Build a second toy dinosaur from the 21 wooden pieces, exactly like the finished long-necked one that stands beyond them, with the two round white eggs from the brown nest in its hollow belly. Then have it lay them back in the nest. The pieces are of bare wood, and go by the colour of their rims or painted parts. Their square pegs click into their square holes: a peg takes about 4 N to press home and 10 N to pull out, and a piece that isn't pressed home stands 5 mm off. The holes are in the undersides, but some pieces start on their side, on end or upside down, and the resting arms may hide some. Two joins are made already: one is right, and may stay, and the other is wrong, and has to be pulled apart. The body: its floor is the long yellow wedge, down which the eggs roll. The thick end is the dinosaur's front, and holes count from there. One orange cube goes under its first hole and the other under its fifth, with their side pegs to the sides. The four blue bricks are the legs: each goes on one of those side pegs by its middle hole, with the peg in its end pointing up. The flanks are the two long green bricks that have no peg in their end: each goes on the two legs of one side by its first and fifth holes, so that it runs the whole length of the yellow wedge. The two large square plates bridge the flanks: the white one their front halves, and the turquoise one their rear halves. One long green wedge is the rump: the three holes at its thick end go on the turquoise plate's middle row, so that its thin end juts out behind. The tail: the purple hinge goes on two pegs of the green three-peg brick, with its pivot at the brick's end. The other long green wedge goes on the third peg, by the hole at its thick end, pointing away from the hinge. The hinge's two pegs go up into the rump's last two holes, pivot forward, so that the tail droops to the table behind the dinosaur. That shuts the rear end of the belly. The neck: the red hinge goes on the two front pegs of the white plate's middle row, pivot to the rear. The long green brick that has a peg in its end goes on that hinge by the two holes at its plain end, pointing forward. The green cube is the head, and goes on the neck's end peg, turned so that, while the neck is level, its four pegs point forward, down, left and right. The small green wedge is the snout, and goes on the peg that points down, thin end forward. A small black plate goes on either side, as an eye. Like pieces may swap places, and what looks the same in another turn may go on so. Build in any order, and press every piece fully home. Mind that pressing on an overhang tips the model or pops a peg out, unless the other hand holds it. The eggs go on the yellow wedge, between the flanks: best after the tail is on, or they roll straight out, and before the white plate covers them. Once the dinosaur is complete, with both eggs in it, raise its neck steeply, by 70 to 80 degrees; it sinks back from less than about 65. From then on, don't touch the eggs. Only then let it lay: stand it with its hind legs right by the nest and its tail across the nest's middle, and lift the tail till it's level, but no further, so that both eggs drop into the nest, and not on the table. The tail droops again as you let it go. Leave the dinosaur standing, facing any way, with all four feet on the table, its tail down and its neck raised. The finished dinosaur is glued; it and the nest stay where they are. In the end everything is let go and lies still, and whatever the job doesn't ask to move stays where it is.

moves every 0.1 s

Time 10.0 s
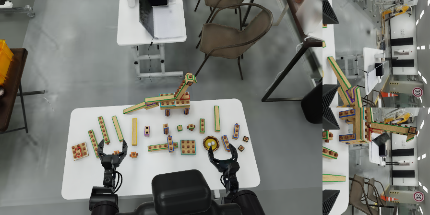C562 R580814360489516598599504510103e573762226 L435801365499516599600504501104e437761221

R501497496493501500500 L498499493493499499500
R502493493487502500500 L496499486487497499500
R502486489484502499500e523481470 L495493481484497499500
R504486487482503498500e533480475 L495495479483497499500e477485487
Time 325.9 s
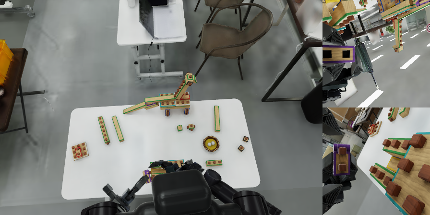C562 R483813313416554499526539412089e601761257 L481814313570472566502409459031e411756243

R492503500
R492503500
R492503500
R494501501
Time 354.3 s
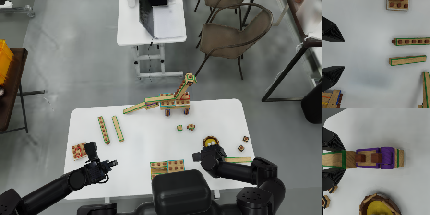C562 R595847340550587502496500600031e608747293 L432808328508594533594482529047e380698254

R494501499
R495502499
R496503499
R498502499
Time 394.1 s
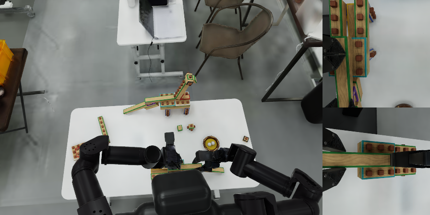C562 R544823327450587498495500600031e632730273 L517818325511599500599489506000e428729313

R500504500501500500514 L498505500
R500504500501500500514 L498506500
R500503499500500500512 L497507499
R499501497499499501506 L496507499
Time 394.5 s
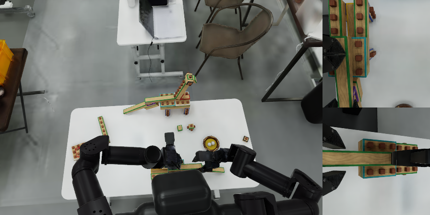C562 R544824327450587499496498600042e631731273 L517819325511599500599489505000e428729313

R499500497 L496508499499499501500e503497503
R500501497 L496508499e503497503
R500501497 L496508499
R500500497 L496509499
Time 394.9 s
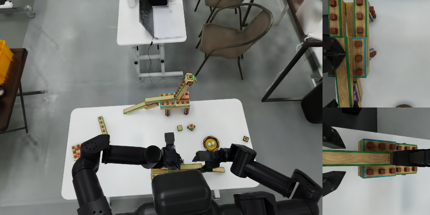C562 R544824328450586499495498600044e631731273 L517819325511599500599489506000e429728314

R499500497 L495509499
R500500500500500500500 L500500500500500500500
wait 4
R500500499500500500495 L492488500500499499500
R500500499500500500495 L484475501501498498500
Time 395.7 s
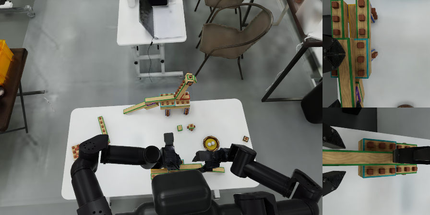C562 R544824328450586499495498600042e632730273 L515817324511599499599489506000e426727313

L486476505502498499500
R507489500 L480486506502497498500
R514479502500499499500 L470492504502496496500
R519474505 L462494505503494496500
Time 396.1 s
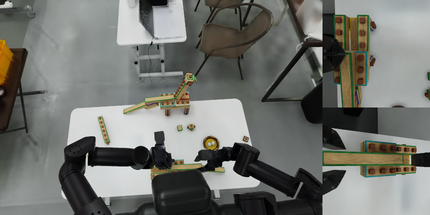C562 R548819328450587499495499600040e633727273 L506811325515599503598485510000e415723309

R511483504 L476497502502496498500
R514494514501498495493 L476498502501496498500
R518501523501495491493 L471497503502496496500
R520501533502495490495 L461498504503495497500
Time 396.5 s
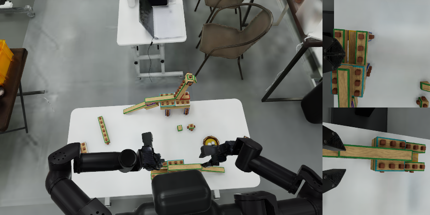C562 R555817334458591498490498599035e634726275 L495810325519598507597480515000e404720300

R510500522501497494500 L475499502502497498500
R509504522501497494500 L475499502502496498500e479496476
R514511525501496491500 L470498503502496497500
R516513531502496490500 L462499502502494496500
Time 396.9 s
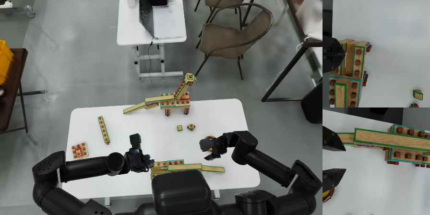C562 R561820344470595497485498599034e630730281 L483810326523597510595476519000e394716290

R508507519501497495500 L475498503502496498500
R507511518501497495500 L474499501501496498500
R512518521501496493500 L471498501502496497500
R513522525501495492500 L460499504503494497500
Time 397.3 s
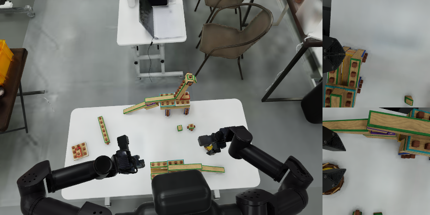C562 R566827352479598498479497598034e625733287 L472810326526595514593471524000e387712279

R508513517500497495500 L475498503502496498500
R507514516500498495500 L473499503502496499500
R511520520501496493500 L470498503502496497500
R512525522501496492500 L460498503502495497500
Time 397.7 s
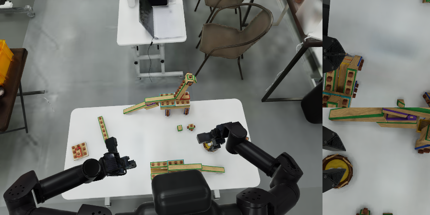C562 R570833359487599499475498597034e620736292 L464809326529594518590467527000e383708270

R506515514500498495500 L473499504502496498500
R506515514500497495500 L473499504502496498500
R510521519501496494500 L469498503503496497500
R511524520501497493500 L461499504503494498500
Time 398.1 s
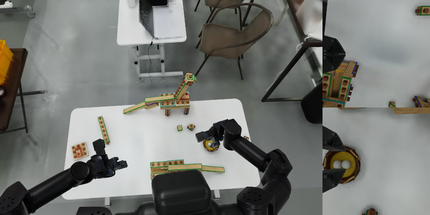C562 R575842366497600499470500596034e612739298 L451809327533592523587461531000e381703260

R507515515500498495500 L473499503502496499500
R501505507 L478499503501497499500
R499500503 L481498503501497498500
L480498504502497499500
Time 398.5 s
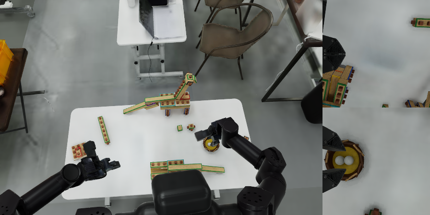C562 R575845369500600499469500595034e608740300 L442809327534591525584459534000e380701254

L484498503
L487498503501498499500
L489498504
L490498503501498500500
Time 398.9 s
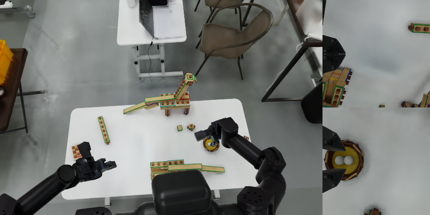C562 R575845369500600500469501595034e608740301 L438808327534590527583458536000e380700251

L491498503
L491498503502499499500
L491498503
L493499502
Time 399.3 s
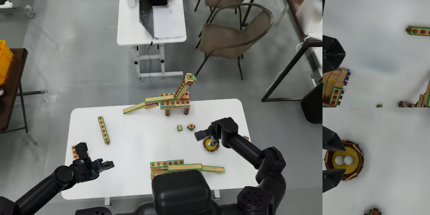C562 R575845369500600499469501595034e608740301 L435808327535589528582456536000e380699249

L497499502
L499498502
L498498502
L499499502
L499499502
L499499502
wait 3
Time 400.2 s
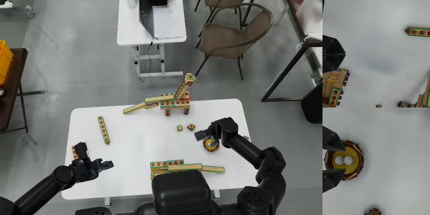C562 R575845369500600499469501595034e608740301 L434808327535589529582456536000e380699249

hold
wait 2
R502512501
R503522501
R503523500
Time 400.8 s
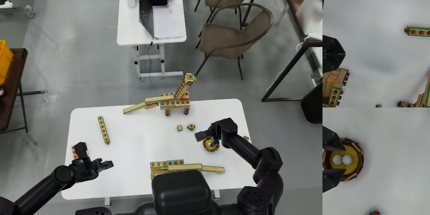C562 R576850369500600500469501595034e606742302 L434808328535589529582456536000e380699249

R501518499
R500515499
R500513500
R500511500
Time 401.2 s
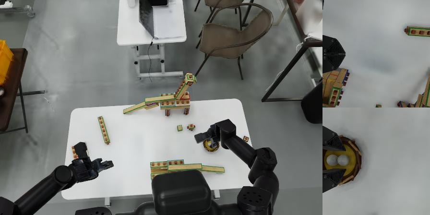C562 R577856369500600499469501595034e602743303 L434808328535589529582456536000e380699249

R500507500
R499506500
R499507501
R500508500
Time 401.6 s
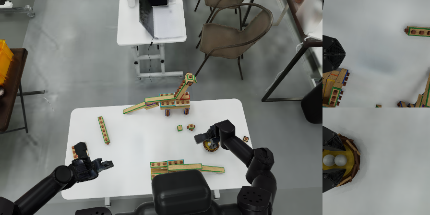C562 R577859369500600499469501595034e599744303 L434808328535589529582456536000e380699249

R500506501
R500503501501500500483
R499501501501500500483
R499501500501500501487
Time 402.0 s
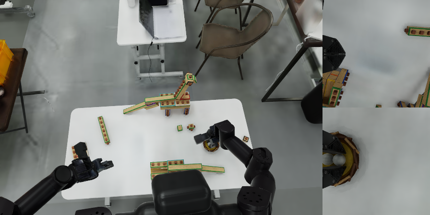C562 R576860370500600500469500595023e598745304 L434808328535589529582456536000e380699249

R501501499500500500495
R501501498500500500495
R501501498500500500495
R500501499500500500505
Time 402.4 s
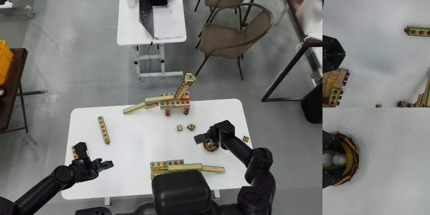C562 R576860370500600500469500595023e599745303 L434808328535589529582456536000e380699249

hold
hold
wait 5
R501481499
R501461499
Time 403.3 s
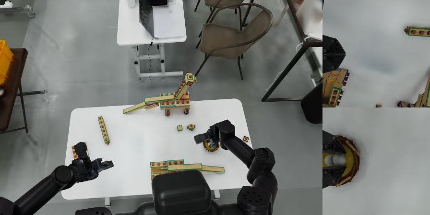C562 R576858369501600499469501595023e601744303 L434808328535589529582456536000e380699249

R501447502
R501443501
R500441502
R500441503
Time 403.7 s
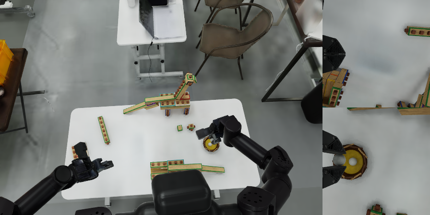C562 R576833368501600499469501595023e614736299 L434808328535589529582456536000e380699249

R488445497501494501500
R477450492501489501500
R471466488501487501500e505497497
R470480487501487500500e500503498
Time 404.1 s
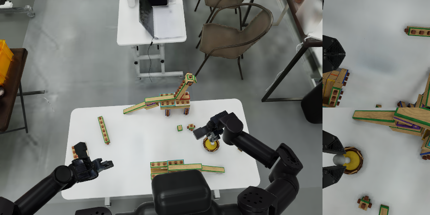C562 R568817365500600500455500589023e618732298 L434808328535589529582456536000e380699249

R470490484500488501500
R468495483500487501500
R469498483500486500500
R469498484500487500500
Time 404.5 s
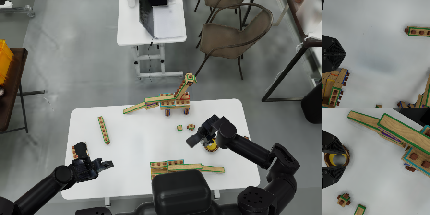C562 R556815358500600500440500580023e616733299 L434808328535589529582456536000e380699249

R469498485500487501500
R468499484500486501500
R471499485500487500500
R470499484500487500500
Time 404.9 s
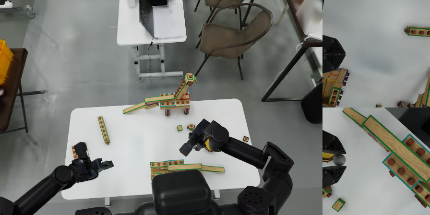C562 R545815351500600500426500567023e613735301 L434808328535589529582456536000e380699249

R467499484500486500500
R469499485500487501500
R469499485500487501500
R469499484500486500500
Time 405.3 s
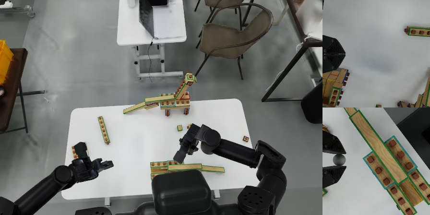C562 R533815345500600500415500553023e608737304 L434808328535589529582456536000e380699249

R470499484500487501500
R470498485500487501500
R468499484500486500500e482499514
R470499485500487500500e482497515
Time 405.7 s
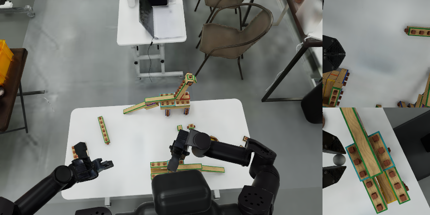C562 R521815338500600499407500536023e601739308 L434808328535589529582456536000e380699249

R471499486501487500500
R468499485500486501500
R470500485500487500500
R471501486500488500500
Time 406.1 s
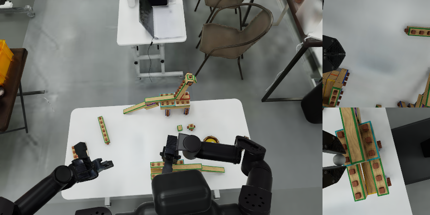C562 R509815332500600500402500518023e592739312 L434808328535589529582456536000e380699249

R471503485500487500500
R473503486500488500500e478496512
R482501492500493500500e486493510
R488504496500495500500
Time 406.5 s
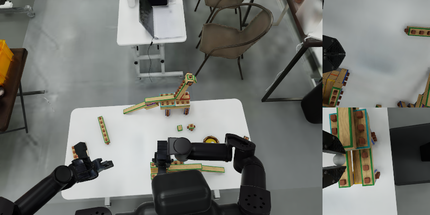C562 R501816327500600500400500504023e584739315 L434808328535589529582456536000e380699249

R489508496500496501500
R490509494500495500500
R492508495500496500500
R493506495
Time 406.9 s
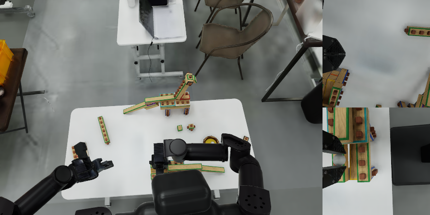C562 R497819325500600500400500499023e581739316 L434808328535589529582456536000e380699249

R494505496500498500500
R494505495500497500500e494496504
R494505496e494496505
R495504499500498500500
